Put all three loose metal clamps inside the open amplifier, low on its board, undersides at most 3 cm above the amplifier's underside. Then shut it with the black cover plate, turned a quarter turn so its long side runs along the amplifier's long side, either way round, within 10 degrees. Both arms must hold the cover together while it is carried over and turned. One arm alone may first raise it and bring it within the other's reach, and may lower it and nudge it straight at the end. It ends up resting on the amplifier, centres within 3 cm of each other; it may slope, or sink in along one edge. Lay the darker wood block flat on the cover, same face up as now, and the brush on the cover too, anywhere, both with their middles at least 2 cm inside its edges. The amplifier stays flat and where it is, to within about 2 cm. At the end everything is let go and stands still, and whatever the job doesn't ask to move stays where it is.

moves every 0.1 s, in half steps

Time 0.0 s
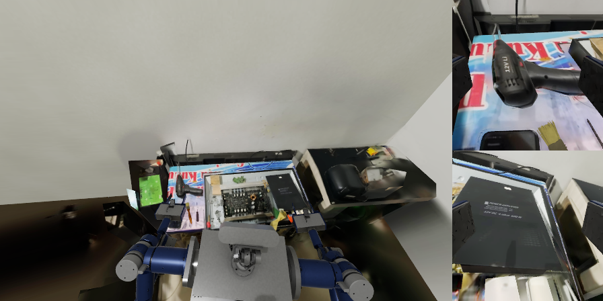C550 R620764364507535593596473503086e624748221 L427768382510538592599497490087e410752241

L530508503494510505488
R500506496 L557512509489520507488
R500506496 L553508511490520505500
R500506498 L551506512493520507488
R498504498 L561510511491522509488
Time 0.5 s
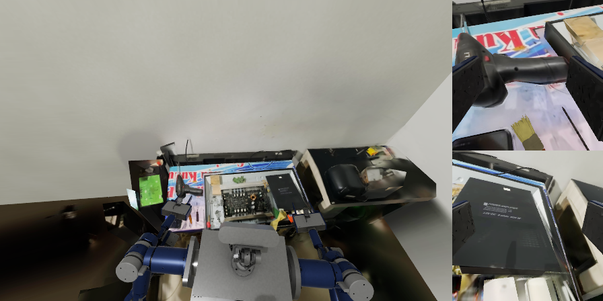C550 R620763364507535593596473503086e624748221 L440773383523548585596501473064e401755251

R498504498 L551506512491518507500
R500506498 L551506510490518505488e466512571
R500504498 L563508508489522507488e465512583
R500504498 L553504507491520507500
R500504498 L551502506489520509493
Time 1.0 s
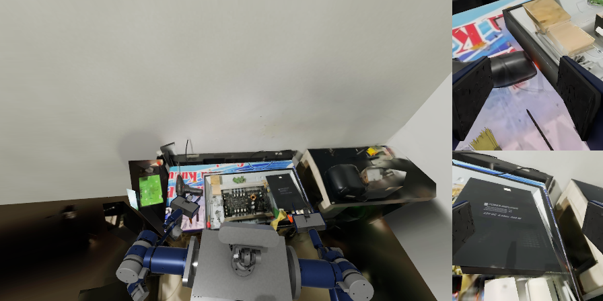C550 R620763364507535594596473503086e624748221 L456776384534559573589504455049e395758272

R500504498 L560506501483522514493
R498504498 L554498503479520518500
L544496502478518520500
L538496501478516520500
L540496498478516520500
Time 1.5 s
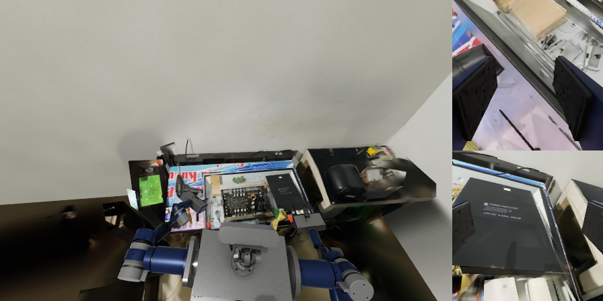C550 R620763364507535594596473503086e624748221 L468779382532580551579508439044e400758302

L542492496478516520500
L544492496478516520500
L544492496478516520500
L544492494478518520500
L544492494478518520500
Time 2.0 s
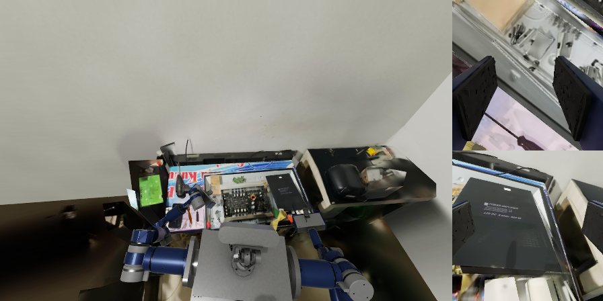C550 R620763364507535593596473503086e624748221 L478780380519594527567508426044e417750326

L543492492478516520500
L543492492476516520500
L541494492478516518500
L530492495487510509500
L524494496489508509500
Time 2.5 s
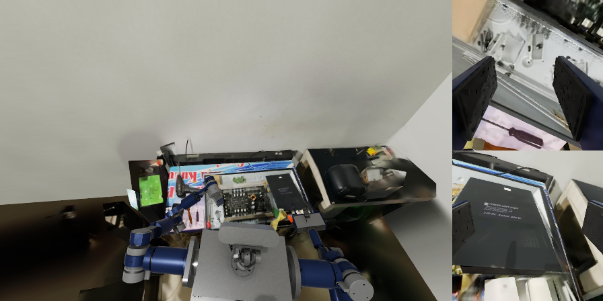C550 R620764364507535593596473503086e624748221 L486781377505600507556503417044e433741338

L524498496487510511500
L524498496489510509500
L516496499494506505500
L510500501
L506504499
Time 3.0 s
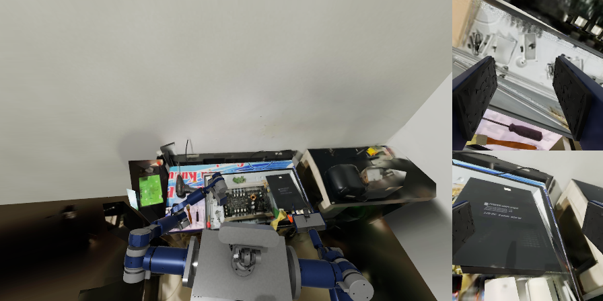C550 R620764364507535593596473503086e624748221 L489782377498600500552501414044e438736341

L506506499
L506506499
L506506499
L506506501
L506502501
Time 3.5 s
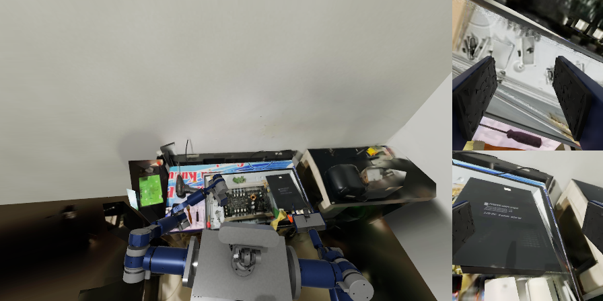C550 R620764364507535593596473503086e624748221 L490784377499600500552501414044e438737340

L504496500
L504494500
L504496502
L506496501
L506494499
L504494500
L504494502
L506496501
L506496499
L504494500
L504494502
L506496501
L504518500500490498492
L504538498500480498492
L506548497500488498500
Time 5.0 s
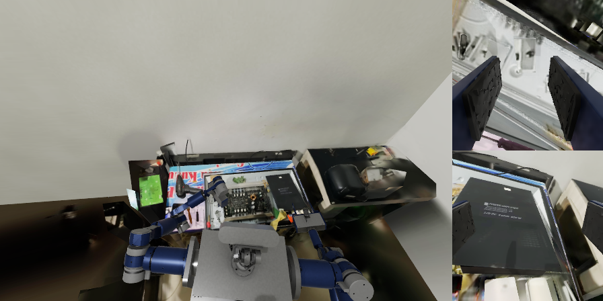C550 R620764364507535593596473503086e624748221 L490791376499600500558501419037e438740338

L504550500
L502536500
L504520500
L506508501
L506502501
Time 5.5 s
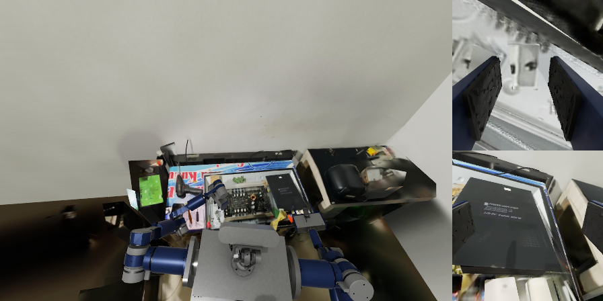C550 R620764364507535593596473503086e624748221 L490798376499600500559501419037e437742336

L506498501500500498463e509504493
L506496501500500498463e509504493
L500500500500500500481
L500500500500500500481
L501500506500498500481
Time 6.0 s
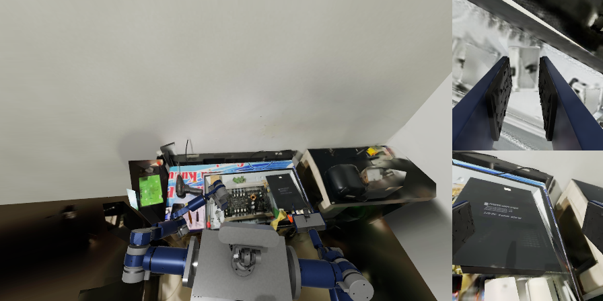C550 R620764364507535593596473503086e624748221 L490798375498600500557501418020e437743335

L504494504
L504494502
L502496502
L502496502
L504468502502500496490
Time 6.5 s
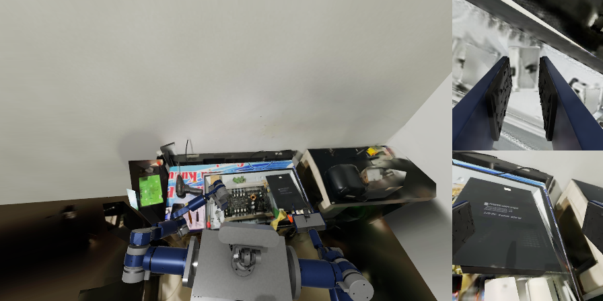C550 R620764364507535593596473503086e624748221 L490798375498600499557501418020e438743335

L504440502
L504430502
L506430503502500496490
L506458501
L504486502
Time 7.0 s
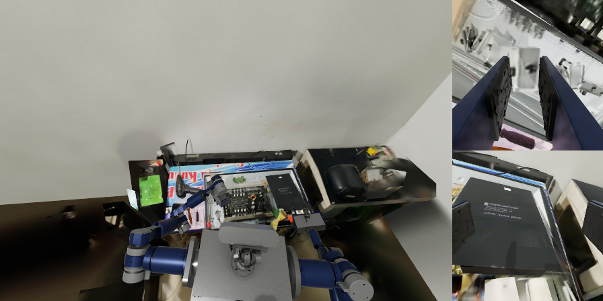C550 R620764364507535593596473503086e624748221 L489785376499600501558501419020e439739338

L504496502
L506496499
L506494499
L504494502
L504496502
L504496502
L504496500
L506494499
L506494501
L504496502
L504496502
L533494511500508498490
L562492521500514498490
L570488524500516498490
L548488516500510498490
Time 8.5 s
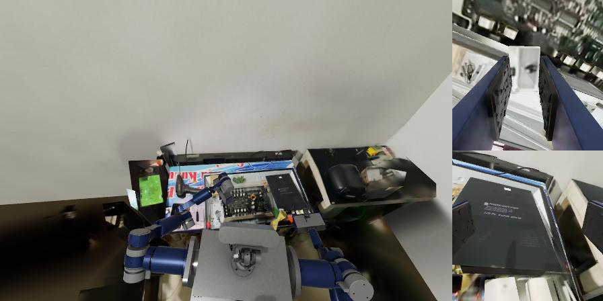C550 R620764364507535593596473503086e624748221 L499785379500600500551500414020e446733341

L550492516502512498490
L564498522500518498490
L562498521500516498490
L539522513502508498490
L523546506
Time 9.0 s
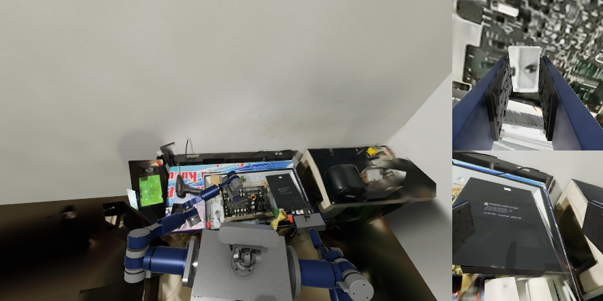C550 R620764364507535593596473503086e624748221 L510789384500600501542501409020e454727343

L514530501
L508510499
L506506499
L506502501500500498514e509504491
L506498499500500498513e509502493
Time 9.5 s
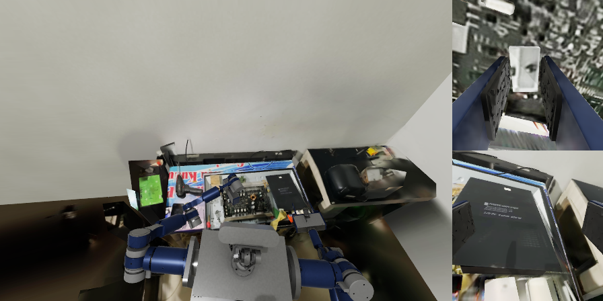C550 R620764364507535593596473503086e624748221 L511794384500600501542501409028e455728341

L508496499500500498508
L506494501
L506494501
L506496499
L506450499500500498527
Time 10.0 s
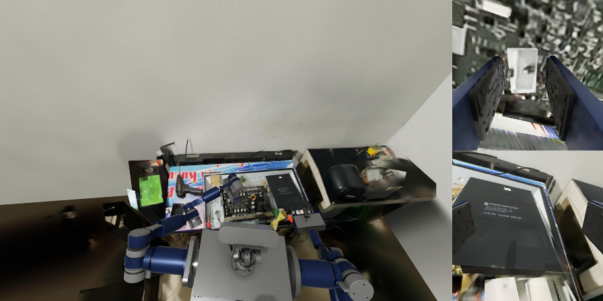C550 R620764364507535593596473503086e624748221 L511792383499600500542500409042e456728341

L506404501500500498527
L504436504500500498506
L506480499
L504494500
L506496499
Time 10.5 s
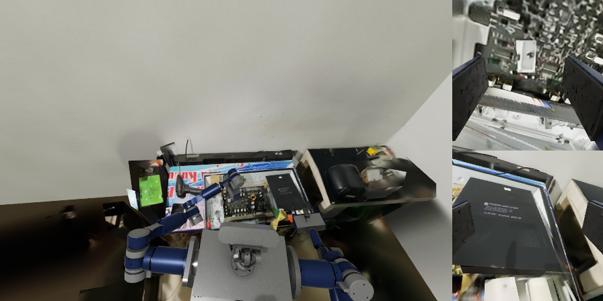C550 R620764364507535593596473503086e624748221 L511782384500600500542500409059e456725342

L506496499
L506494499
L506494499
L506494499
L502496500
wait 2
L486498475500504500500
L471496448500510500500
L467498443500510500500
L465498443500508500500
L465500441500510500500
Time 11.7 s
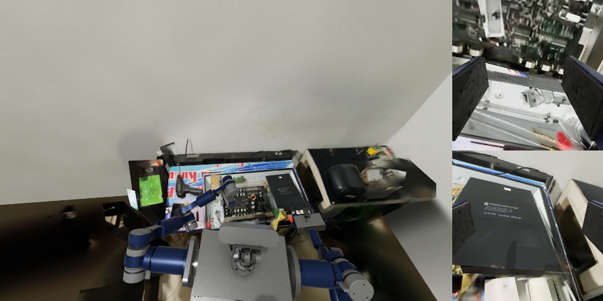C550 R620764364507535593596473503086e624748221 L505781372501600500536500407059e450734339

L467500445500510500500
L467498445500508500500e489542463
L467498447500508500500e494540458
L474498454498508500500
L481498464498506500500
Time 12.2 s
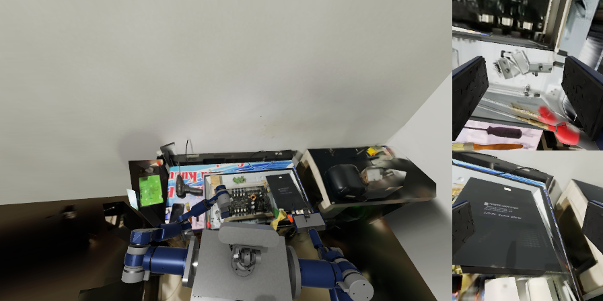C550 R620764364507535593596473503086e624748221 L496780357501600500528500404059e446744330

L484504473500504500500
L488506479
L490506483500502500500e504518474
L493504487e508516473
L495504488500502500500
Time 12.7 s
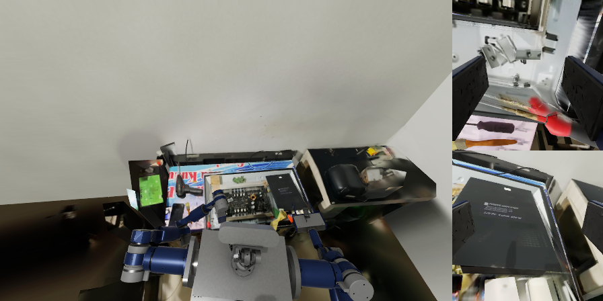C550 R620764364507535593596473503086e624748221 L493781352500600500525500403059e445748325

L498506496
L500510500
L500510500
L500510500e508508481
L500510500e512510479
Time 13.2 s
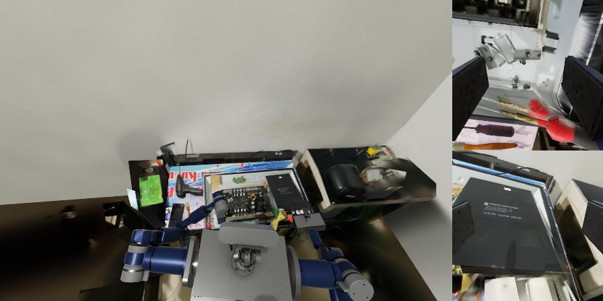C550 R620764364507535593596473503086e624748221 L492784352500600501524501403059e445750323

L500506498
hold
hold
hold
L502522500500500500492
L502546500500500500492
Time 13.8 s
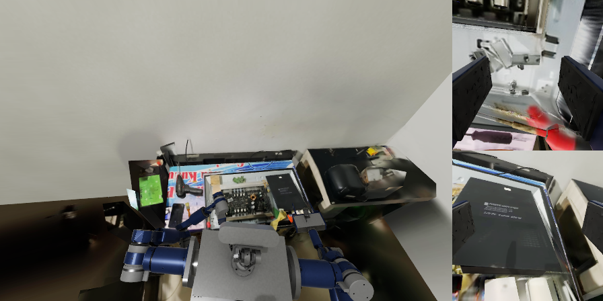C550 R620764364507535593596473503086e624748221 L493786352501600501524500403053e445750321

L500554500
L500556500
L498540500e500514472
L498524500e509512471
L502514498
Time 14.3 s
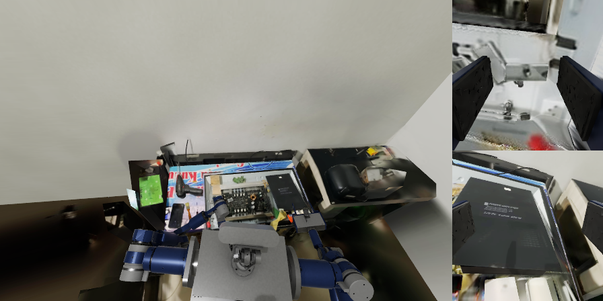C550 R620764364507535593596473503086e624748221 L492798352500600501524501403051e442754316

L502506498
L500502500500500500460
L500502500500500500460
L500500500500500500468
L500500500500500500468
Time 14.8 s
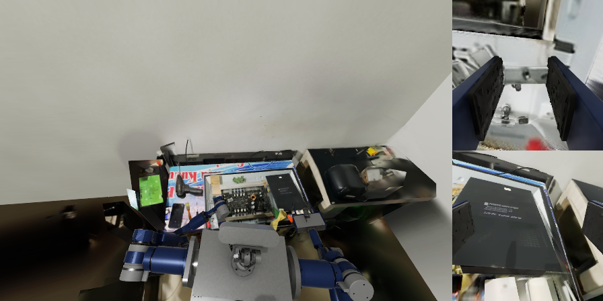C550 R620764364507535593596473503086e624748221 L493798352500600501524500403033e442754315

L500500500500500500468
L500472500
L500444500
L502436502e539484505
L502436502e542484502
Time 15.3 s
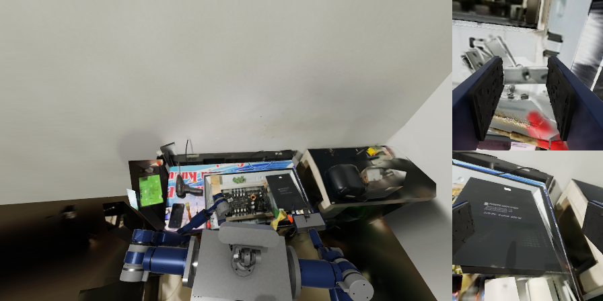C550 R620764364507535593596473503086e624748221 L492788352500600500524500403033e447752317

L502464500
L502492500
hold
hold
L515500513500514500490
L533500527500528500490
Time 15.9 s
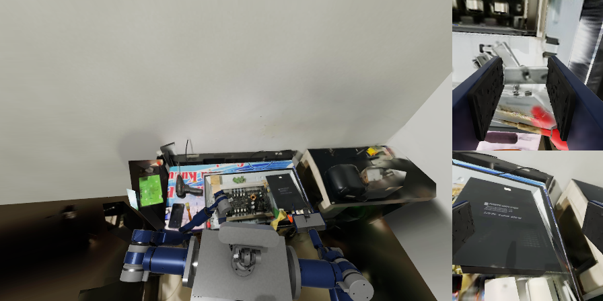C550 R620764364507535593596473503086e624748221 L495785353500600500517500401033e450750319

L539498533500530498490
L541498531500530500490
L539498531500530500490
L539498531500532500490
L539500531500532500490e524470520
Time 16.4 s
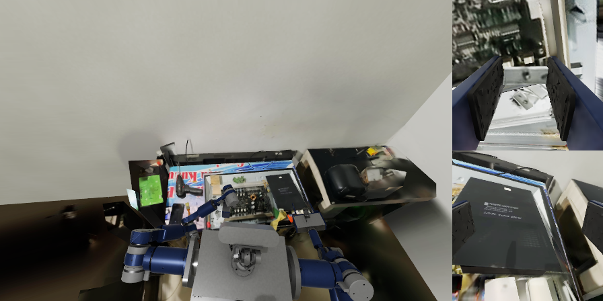C550 R620764364507535593596473503086e624748221 L505786362500600499486499401033e453742328

L539500531500530500490e526470518
L534502525500530500490
L528504524500532500490
L522532516500516500490
L515558513
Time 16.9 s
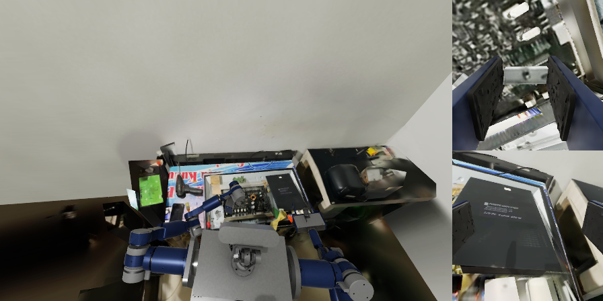C550 R620764364507535593596473503086e624748221 L514790368500600499465500406033e458736332

L507538505
L500516500e505510486
L500514500e507510483
L502508498500500498514
L500500500500500500513
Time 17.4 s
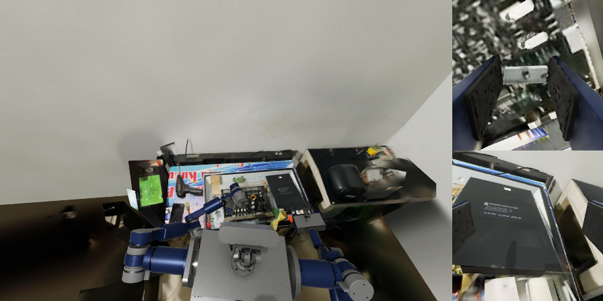C550 R620764364507535593596473503086e624748221 L514795368500600500464500407040e458738330

L500500498500500500509
hold
hold
hold
L500476502500500500505
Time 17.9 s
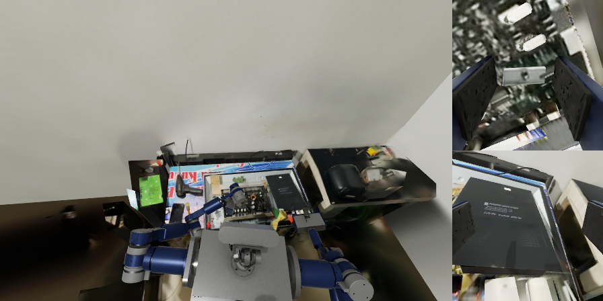C550 R620764364507535593596473503086e624748221 L514794368500600499465500407046e458738330

L500450502500500500505
L500442502500500500506
L502440500500500500505
L500466500
L500492500
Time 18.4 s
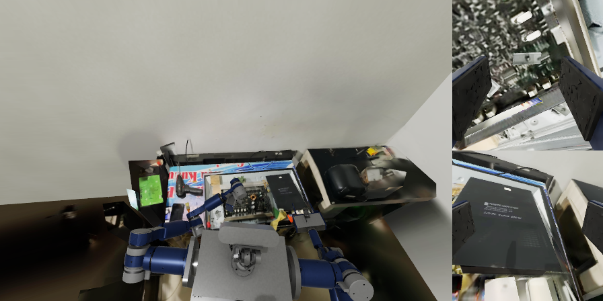C550 R620764364507535593596473503086e624748221 L514782368500600500464500407054e460734332

hold
hold
L480498496500516500500
L457496492500530500500
L449496490500532500500
L451496490500534500500
